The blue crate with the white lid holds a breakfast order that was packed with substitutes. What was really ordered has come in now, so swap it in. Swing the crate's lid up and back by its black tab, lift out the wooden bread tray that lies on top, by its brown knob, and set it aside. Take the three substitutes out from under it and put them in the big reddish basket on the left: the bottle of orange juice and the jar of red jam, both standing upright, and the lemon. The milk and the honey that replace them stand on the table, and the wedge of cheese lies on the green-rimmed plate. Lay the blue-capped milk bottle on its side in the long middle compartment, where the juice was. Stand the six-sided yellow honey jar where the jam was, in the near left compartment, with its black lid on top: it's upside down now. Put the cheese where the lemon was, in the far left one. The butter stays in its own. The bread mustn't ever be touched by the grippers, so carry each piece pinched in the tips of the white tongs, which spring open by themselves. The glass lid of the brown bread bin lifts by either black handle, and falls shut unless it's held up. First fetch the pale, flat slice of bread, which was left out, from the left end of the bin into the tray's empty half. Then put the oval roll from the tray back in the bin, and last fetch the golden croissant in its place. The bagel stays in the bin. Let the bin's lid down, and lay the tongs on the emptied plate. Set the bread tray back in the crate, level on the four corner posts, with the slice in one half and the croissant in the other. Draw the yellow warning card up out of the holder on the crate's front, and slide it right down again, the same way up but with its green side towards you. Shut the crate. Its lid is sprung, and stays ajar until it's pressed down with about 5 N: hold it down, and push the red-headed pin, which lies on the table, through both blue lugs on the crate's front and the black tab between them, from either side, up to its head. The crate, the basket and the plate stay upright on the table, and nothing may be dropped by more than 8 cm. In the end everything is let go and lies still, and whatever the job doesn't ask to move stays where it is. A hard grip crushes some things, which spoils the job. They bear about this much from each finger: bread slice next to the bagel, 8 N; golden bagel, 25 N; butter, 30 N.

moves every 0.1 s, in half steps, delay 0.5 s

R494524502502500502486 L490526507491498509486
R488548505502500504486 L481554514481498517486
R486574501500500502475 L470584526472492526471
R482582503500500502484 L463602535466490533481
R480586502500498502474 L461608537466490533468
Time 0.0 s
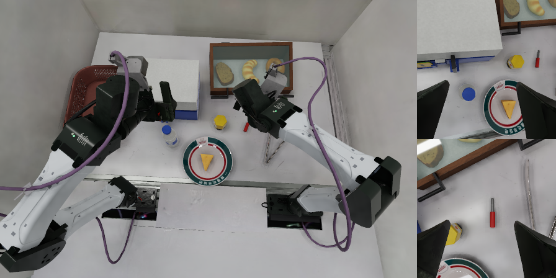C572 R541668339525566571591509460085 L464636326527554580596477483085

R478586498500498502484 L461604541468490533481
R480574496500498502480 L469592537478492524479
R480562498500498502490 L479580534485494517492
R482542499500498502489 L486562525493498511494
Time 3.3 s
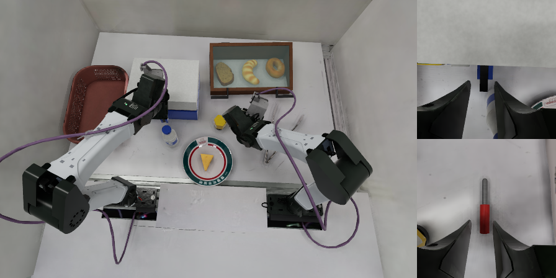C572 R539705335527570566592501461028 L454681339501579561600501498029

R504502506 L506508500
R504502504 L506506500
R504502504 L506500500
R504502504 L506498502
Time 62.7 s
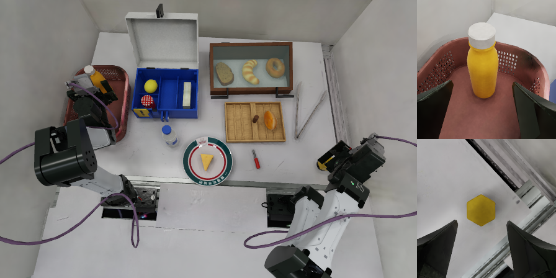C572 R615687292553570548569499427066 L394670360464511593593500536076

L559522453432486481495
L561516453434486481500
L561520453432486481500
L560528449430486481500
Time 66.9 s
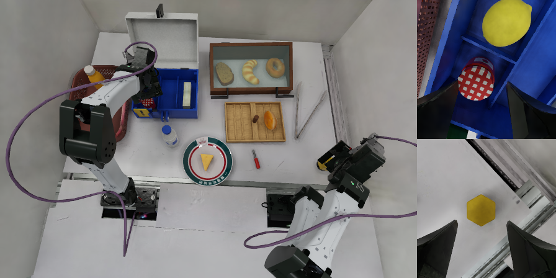C572 R615687292553570548569499427066 L436694362476588541591506540060

L487532489
L487532489
L489532489
L493532487494498496500
L497532486494500496500
L499532484494500496500
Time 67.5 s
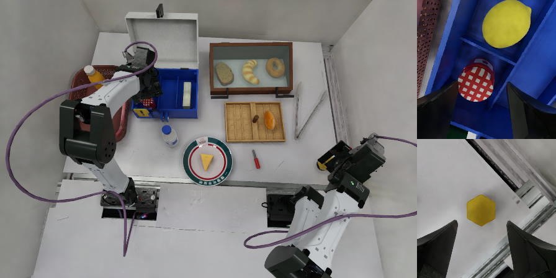C572 R615687292553570548569499427066 L436694362475587542591507541060

L499532484494500496500
L501532484494500494500
L503530484492502495500
L505530484491502493500
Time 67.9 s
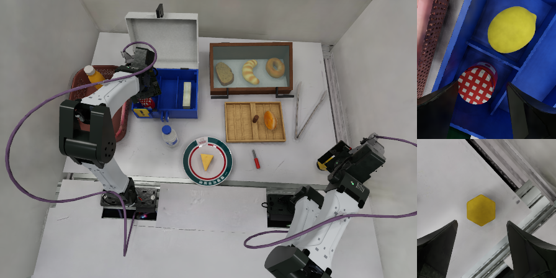C572 R615687292553570548569499427066 L434694363473586542590508542060

L505530484493502492500
L505530484493502492500
L503518482489502493500
L502504478487502493500
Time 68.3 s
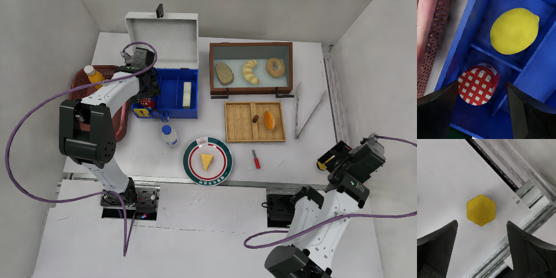C572 R615687292553570548569499427066 L434695363472586542590509543060

L505494482487502493500
L505484486489502493500
L503478490494502494500
L499476492
L496474496502500498500
L494470500
L494470502
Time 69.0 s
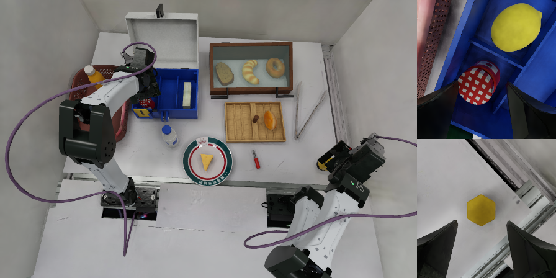C572 R615687292553570548569499427066 L435694361475588539591508541060

L494470502
L494470504
L494470504
L492470505506498500500
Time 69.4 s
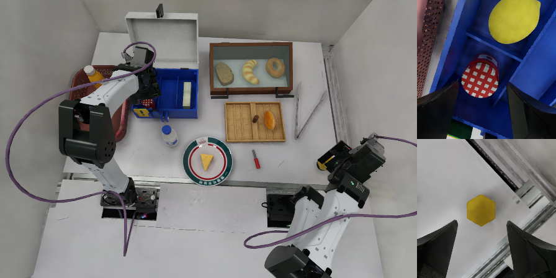C572 R615687292553570548569499427066 L435694360476589538591508541060

L494472504506498500500
L494474504
L496480504
L498490502
hold
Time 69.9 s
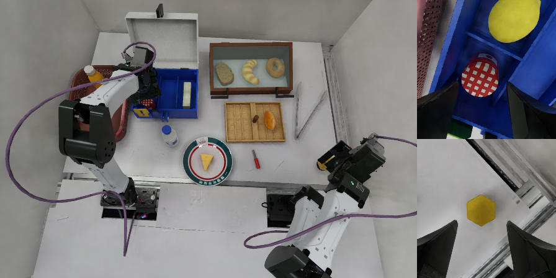C572 R615687292553570548569499427066 L435694360476589538591507541060

L500506498
L500506498
L500504498
L500504498
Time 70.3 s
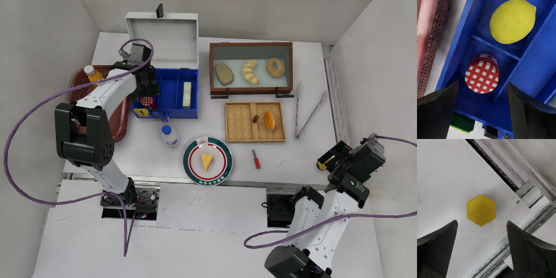C572 R615687292553570548569499427066 L435690361476588540591506542060

L500504498
L500504498
L500504498
L500504498
L500504498
L496514504502500502500
L495522508
L495532508
L494542504
L494548500
L492552499
L494548498496498502500
L494546496
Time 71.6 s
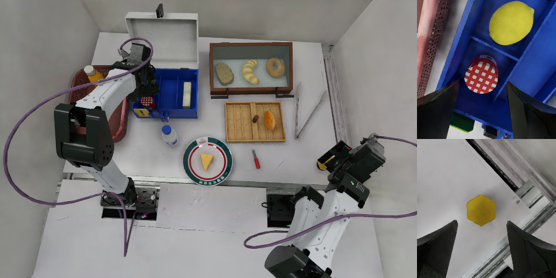C572 R615687292553570548569499427066 L435691361476588541591505542060

L494538496
L494534496
L494528496
L494528498
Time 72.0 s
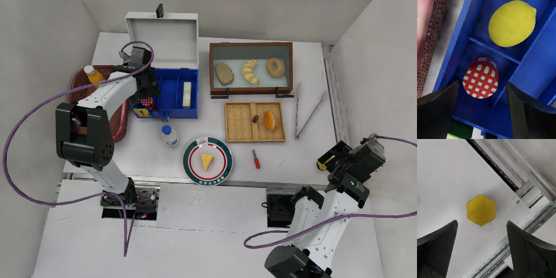C572 R615687292553570548569499427066 L435694361476588542591505542060

L494528496
L494528496
L494524496
L494516498
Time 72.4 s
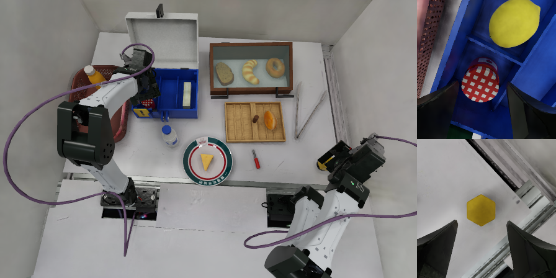C572 R615687292553570548569499427066 L435695361476588541591505542060

L494504502
L496498502
hold
hold
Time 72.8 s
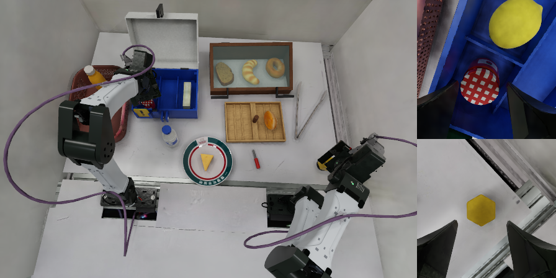C572 R615687292553570548569499427066 L434698360476589540591506542060

hold
hold
L502498498498500500460
L502498498498502500460
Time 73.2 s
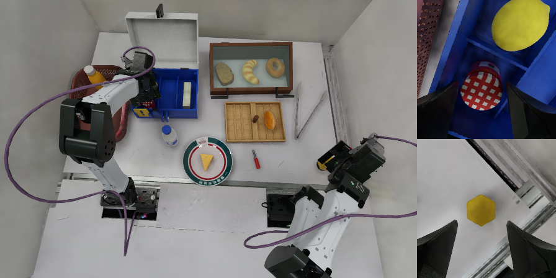C572 R615687292553570548569499427066 L434699361475588540590506542060

L500498498498502500460
L500498498498502500460
L502498498498502500460
L499478484492502501490
L496458470486500501490
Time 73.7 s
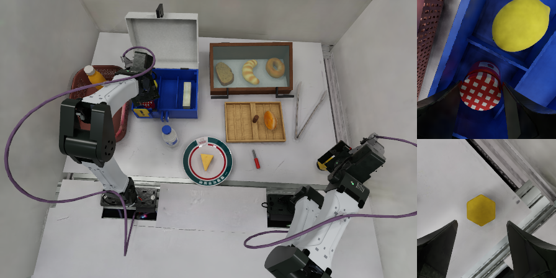C572 R615687292553570548569499427066 L434699361475588540590506543050

L495430464484502501490
L498402470486502501490
L495362492498506500490
L494332502508510497490
L456346501514514497490
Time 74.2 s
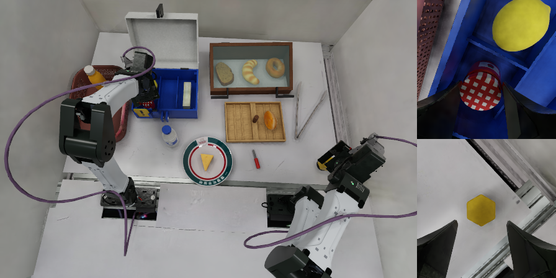C572 R615687292553570548569499427066 L433698358474590535590509542050

L421372496516516495490
L386418483514516497490
L374448480512516497490
L376474477510518499490
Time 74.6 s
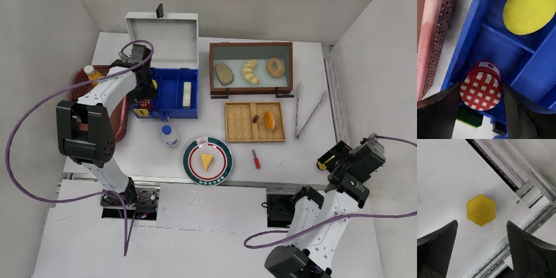C572 R615687292553570548569499427066 L433686358473591532590512542050

L380492477510520499490
L381498487514518501490
L379498493518516503490
L392510504522514504490
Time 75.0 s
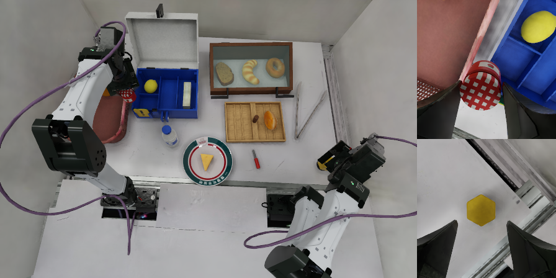C572 R615687292553570548569499427066 L415672356474589537590509543050

L405522513525512508490
L437544521523510506490
L460558527521510506490
L481566534516510503490
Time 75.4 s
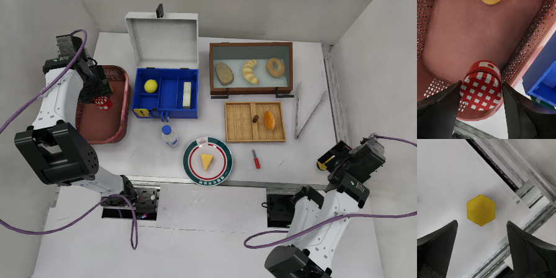C572 R615687292553570548569499427066 L393676348474590534589509544050

L491574533514508501490
L496564528512508501490
L500552524510508501490
L500532524512508501490
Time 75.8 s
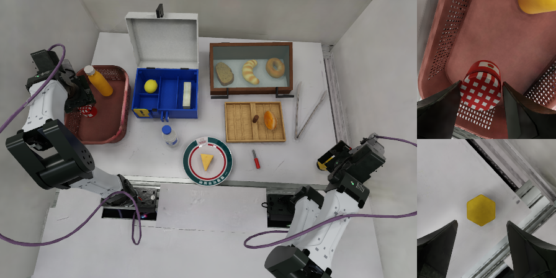C572 R615687292553570548569499427066 L380686344472589537589509546050

L498520526512508501490
L502514522510508499490
L504512520508508499490
L503508518508508499490
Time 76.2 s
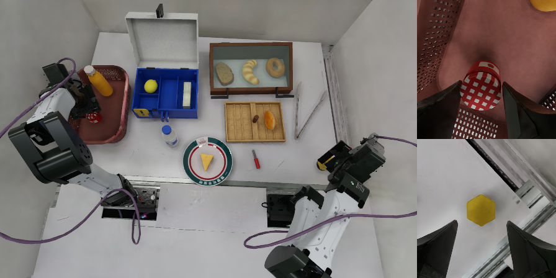C572 R615687292553570548569499427066 L381698343473590535589509545050

L503506518508508499490
L503506518508508499490
L503506518508508499490
L503506518508508499490
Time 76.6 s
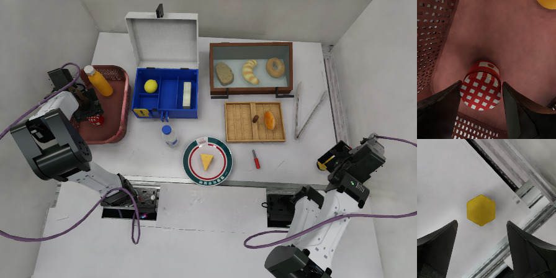C572 R615687292553570548569499427066 L380700344473589536589509545050

L503506518508508499490
L503506518508506499490
L503506518508506499490
L503506518508506497490
L503506518508506497490
L503506518508506499490
L503506518508506497490
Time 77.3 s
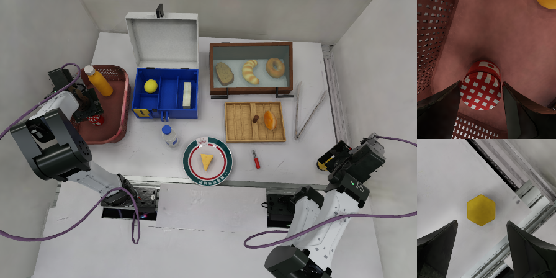C572 R615687292553570548569499427066 L380700344473589536589509544050

L503506518508506497490
L503506518508506499517
L503506518508506499517
L503506518508506497516
L505502514506504498500
L505500510504504498500
L502498506
hold
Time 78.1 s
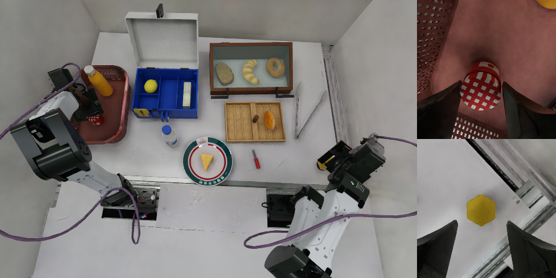C572 R615687292553570548569499427066 L380701344473589537589509544065

L512474477492498495500
L523450454483496491500
L531406456485488493500
L532356471494480496500
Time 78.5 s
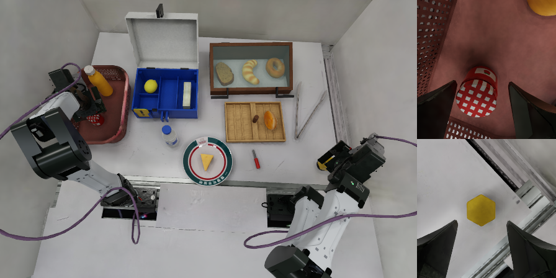C572 R615687292553570548569499427066 L381701346474588540590507543066

L551340508508468503500
L576352528513458507500
L607392532510458505500
L615416531508456501500
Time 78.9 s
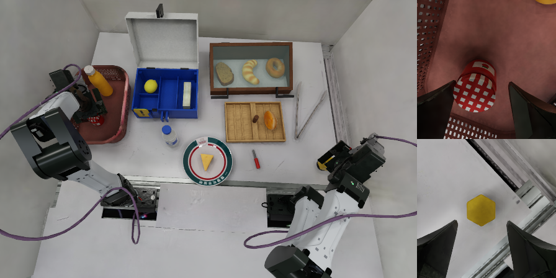C572 R615687292553570548569499427066 L383700341478592533590506542066

L603434534508458501500
L592442543512460503500
L582468550510464503500
L576494550506470504500
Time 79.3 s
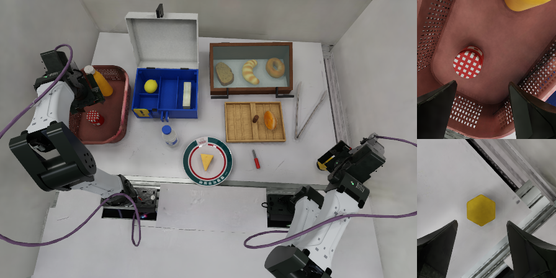C572 R615687292553570548569499427066 L393679348473589538586504551066

L568510545504472504500
L560514546504474504500
L554512544504476506500
L552512546506476506500
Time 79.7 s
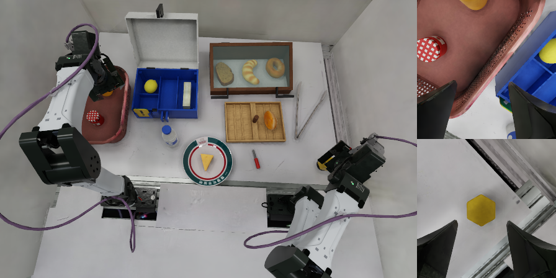C572 R615687292553570548569499427066 L413672358470587540580500560066

L552512544504478506500
L551512540504480506500
L543506535504482506500
L534502527505484508500
